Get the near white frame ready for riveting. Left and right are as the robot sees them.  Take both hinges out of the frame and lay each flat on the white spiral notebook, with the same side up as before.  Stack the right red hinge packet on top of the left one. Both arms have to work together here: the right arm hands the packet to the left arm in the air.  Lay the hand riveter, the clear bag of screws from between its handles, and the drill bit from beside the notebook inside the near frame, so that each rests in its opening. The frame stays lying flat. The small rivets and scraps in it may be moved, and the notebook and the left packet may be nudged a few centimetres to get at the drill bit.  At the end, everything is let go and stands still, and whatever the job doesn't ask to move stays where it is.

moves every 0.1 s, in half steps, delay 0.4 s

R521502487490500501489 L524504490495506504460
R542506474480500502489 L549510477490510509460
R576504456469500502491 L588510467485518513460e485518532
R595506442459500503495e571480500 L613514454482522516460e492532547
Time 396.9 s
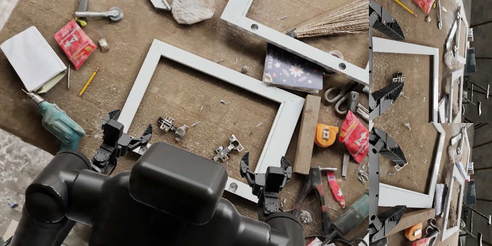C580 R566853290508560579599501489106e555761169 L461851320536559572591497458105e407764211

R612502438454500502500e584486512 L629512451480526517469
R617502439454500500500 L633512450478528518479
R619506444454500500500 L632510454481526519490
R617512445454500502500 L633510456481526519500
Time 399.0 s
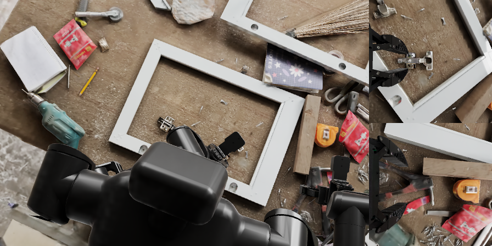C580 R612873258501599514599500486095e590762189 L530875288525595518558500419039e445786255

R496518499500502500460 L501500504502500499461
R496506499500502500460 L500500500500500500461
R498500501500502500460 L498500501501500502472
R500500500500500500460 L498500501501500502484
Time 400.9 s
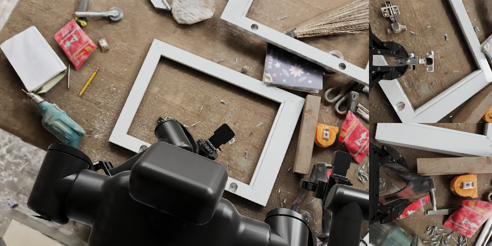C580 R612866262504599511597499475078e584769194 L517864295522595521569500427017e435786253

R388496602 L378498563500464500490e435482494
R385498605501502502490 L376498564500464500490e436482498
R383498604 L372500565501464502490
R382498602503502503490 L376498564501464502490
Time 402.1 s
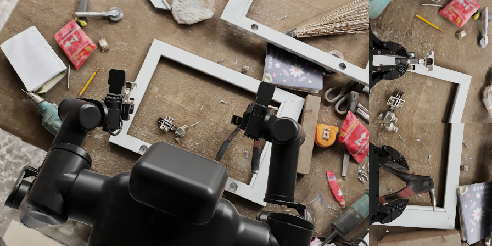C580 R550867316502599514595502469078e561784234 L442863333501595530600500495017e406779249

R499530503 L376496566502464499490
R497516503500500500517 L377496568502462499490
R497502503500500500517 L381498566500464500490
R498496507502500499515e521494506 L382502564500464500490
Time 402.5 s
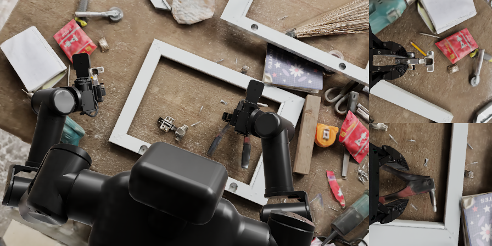C580 R549878317503599513595501470078e563783239 L417863346493595529598501520017e404778255

R497498503502500499508e525494505 L385504565502466499490
R504500499 L414514547502474499490
L442520534502482499490
R496500501 L478526516500492500490
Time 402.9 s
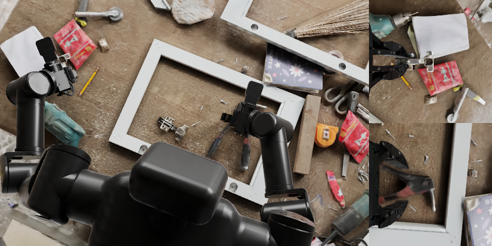C580 R548879318502599513595502469092e564783240 L392864358486595526590501544017e402776267

L494522506
Re518494503 L503512503500502500518
Re516494503 L500504500500500500518
R504500501 L500502500500500500516
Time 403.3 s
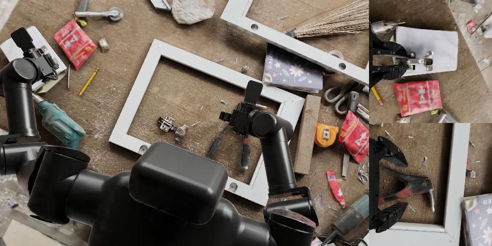C580 R548879318504599514595501470094e566782240 L378868365482595525582501557017e401774277

L501500502500500500506
hold
hold
hold
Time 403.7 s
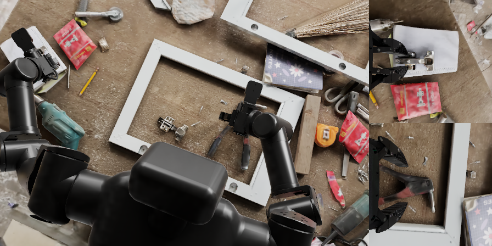C580 R549880318504599514595500470094e568782241 L378869365482595525583501556032e401773278

hold
hold
hold
hold
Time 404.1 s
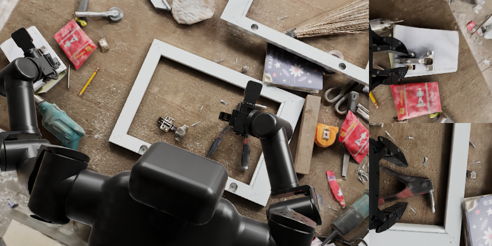C580 R548879318504599514595501470094e568782241 L378869365482595525583501556033e401773278

hold
R502474499 L505474496
R500448500 L513448494
R517426475501512502500 L557456475502492499540
R537416446499524504500 L601476454502488499540
R562444412497538505460 L632494440501488496531
R571470397497546505460e525492376 L626494442501486497513
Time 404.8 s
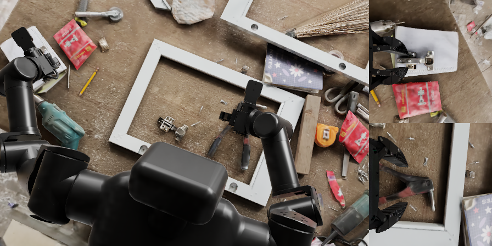C580 R548874318504599513595500470094e569782237 L379864365482595524583502556033e404775275

R576492380495548504465e523480370 L628496441501486497500
R579500381497548503482 L630500441502486499500e562516425
R576504380496548506495 L630500441502486499500e550506429
R576502378496548506500 L634502435499488498500
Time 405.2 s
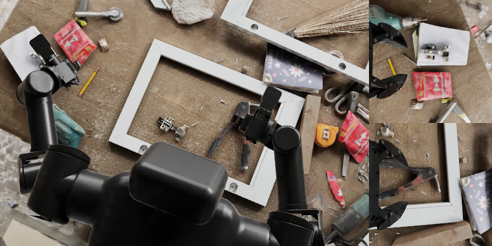C580 R559862304503599511585503447072e571782221 L402861354479595523577502564073e415783262

R579502381495550504500 L635502437499488498500
R578502380495550504500 L634500439499488498500e512494458
R577502382495550504500 L632502435499490498500e503496470
R578502380495550504500e488452424 L636502434499490498500
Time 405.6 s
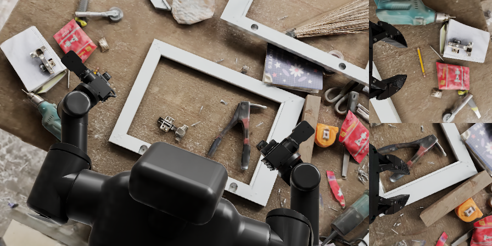C580 R574861281503600508561504421055e572776198 L428861342477595521569501572073e428786249

R577510382497550505500e487454435 L634504435500488500500
R580518379495548504500 L639510436499488498500e521504514
R569544391495542504500 L630528441499490498500e522506535
R561566409494538502500 L619544446500492500500
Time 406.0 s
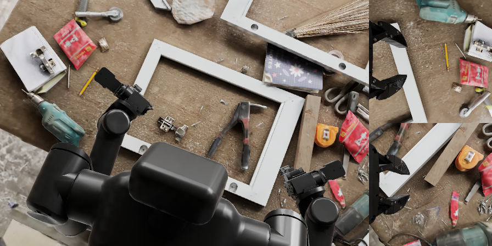C580 R590862258501600505529504404055e569769182 L453861330475595519561500579073e434785243

R534566443496524501500 L574554463
R513558477498510501500 L541556482
R501532497 L509534495
R500510500 L502508499
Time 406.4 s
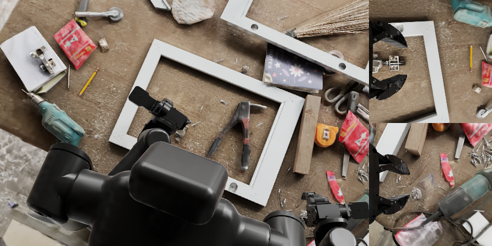C580 R604870237500600502499502400055e567764175 L478866318473595516552500585073e439786246

hold
hold
hold
hold
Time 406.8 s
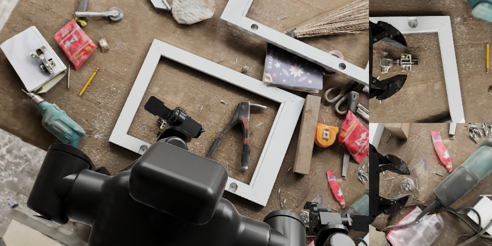C580 R605877234499600501495501400055e567766177 L483873316473595516553500585073e442786250

L500506500
L501512502497498499500
L501514504e492502528
L502508506e487502532
R501506502500496500500 L499506504
R501512502502494499500 L502510499
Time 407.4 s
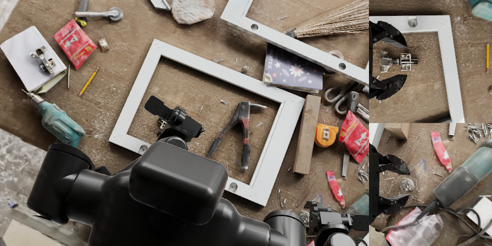C580 R605877234499600501495501400055e567766177 L483874316474595515552501585073e442787252

R499512503500494500500 L500512500
R497512499 L502512499e492500526
R499512503 L500512500e489500531
R498510501 L499508504
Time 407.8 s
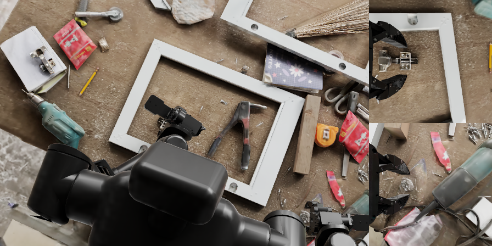C580 R606878235500600502497502400055e567766177 L483876317474595515552501585073e441787256

R498506501 L501504502
R498504501
R498504501 Le490500520
R498504501 Le487498525
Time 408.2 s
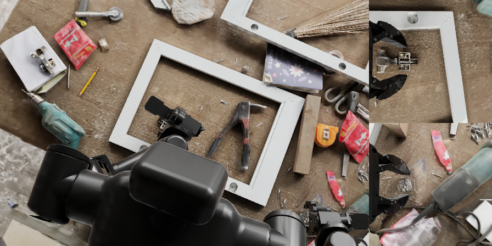C580 R606880235500600501498501400055e568766178 L484878317474595515552501585073e440787259

R498504501
R498504501
R498504501
hold
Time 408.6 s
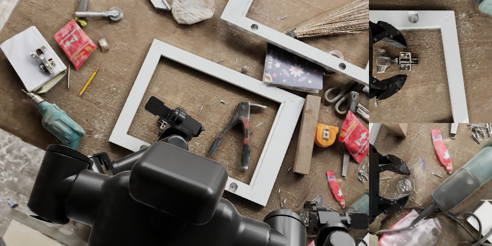C580 R606881235500600501498501400055e568767179 L484878317474595515552501585073e439787261

R498504501 Le488498527
R498504501 Le488498529
R498504501 L500498506
hold
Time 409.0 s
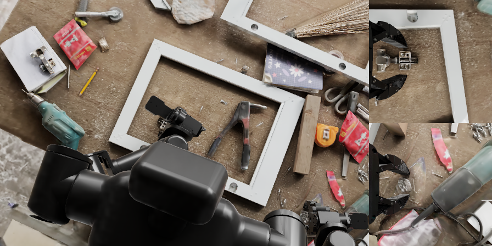C580 R606881235500600501498501400055e568767179 L484878317474595515552501585073e439787263

R500500500 L500500500
hold
hold
hold
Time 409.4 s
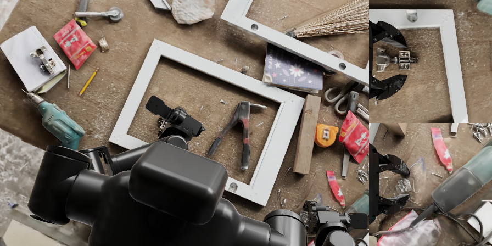C580 R606882235500600501498501400055e569767179 L484878317474595515552501585073e438786265

R500498500500500500460 L499500498500500500460
R500496500500500500460 L498500501500500500460
R498498501500500500460 L500500500500500500460
R497498497500500500460 L500500500500500500460
